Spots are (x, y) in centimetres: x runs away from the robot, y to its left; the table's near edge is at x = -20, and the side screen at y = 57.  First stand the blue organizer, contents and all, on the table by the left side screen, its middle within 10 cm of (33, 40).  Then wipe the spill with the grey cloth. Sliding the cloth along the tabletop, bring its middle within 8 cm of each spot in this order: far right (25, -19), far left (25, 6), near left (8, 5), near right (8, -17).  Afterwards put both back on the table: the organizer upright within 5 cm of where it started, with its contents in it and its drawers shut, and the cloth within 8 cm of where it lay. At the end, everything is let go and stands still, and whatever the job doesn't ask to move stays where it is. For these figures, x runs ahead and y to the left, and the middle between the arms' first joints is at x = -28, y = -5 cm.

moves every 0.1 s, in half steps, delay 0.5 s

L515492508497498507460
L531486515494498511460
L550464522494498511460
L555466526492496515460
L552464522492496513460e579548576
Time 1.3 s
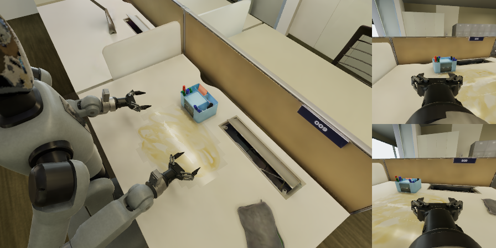C554 R506716360571528565568501426102e386690250 L449711450589525538539503408102e298688390

L545468517494496511467e538492670
L539476518496498513482
L537484518496500515493
L540484520494498515500
L542482522494498515500
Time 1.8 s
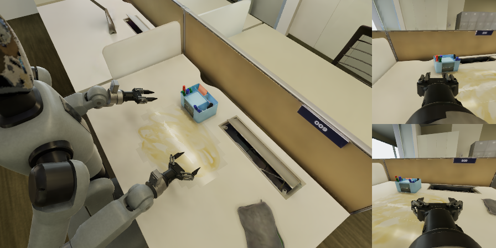C554 R506716360571528565568501426102e386690250 L459707455583540538542500409033e310695404

L547480525495496517500e589434625
L550484530493496519500e599430612
L556482535493496521500
L557484539492494524500
L561488539488494524500e611412571
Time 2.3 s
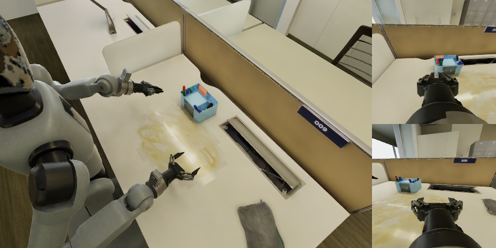C554 R506716360571528565568501426102e386690250 L469703459576553537544499410016e325686444

L560490545486494525500
L559496549486494527500
L560498545486494527500e598376541
L551502542488494524500
L545504541489494522500
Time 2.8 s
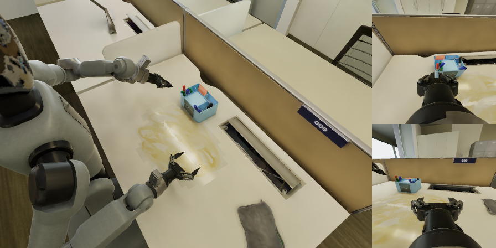C554 R506716360571528565568501426102e386690250 L483700464562571532547498412016e351667467

L533508531493496517500e561392504
L523502531496496513500e546406499
L509502521499496508500
L504500513
hold
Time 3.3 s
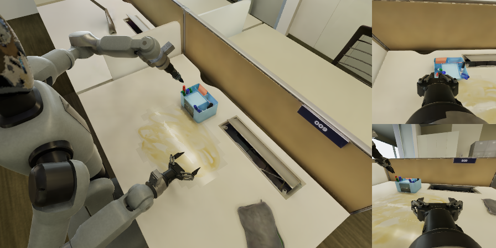C554 R506716360571528565568501426102e386690250 L496700471544587522550496414016e373642476

hold
hold
hold
L511518504496500503500
L520536509495500507500
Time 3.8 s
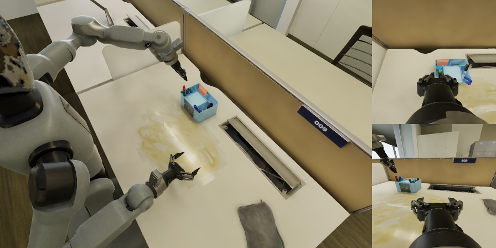C554 R506716360571528565568501426102e386690250 L499700475538590521552498415016e382627476

L523548519494498511500e554444481
L526550522494498513500e566432471
L519542529499496508500
L510536527501496504500
L504536513
L503536506e519496491
L503534504e518492489
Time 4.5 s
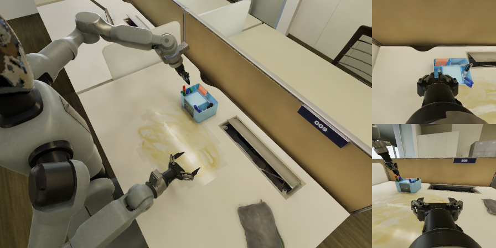C554 R506716360571528565568501426102e386690250 L504710475532593515552496414016e389621474

L503530506
L503528506
L502532502
L500520502500500502484e513492492
L500508500500500502484e511482492
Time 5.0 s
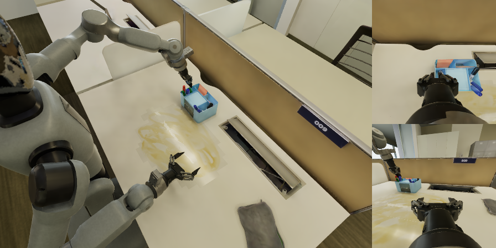C554 R506716360571528565568501426102e386690250 L506718478531594516553497415016e397618470

L501496504502500500492
L502494502
L502480500
L502464502e498470498
L506456501e497466496
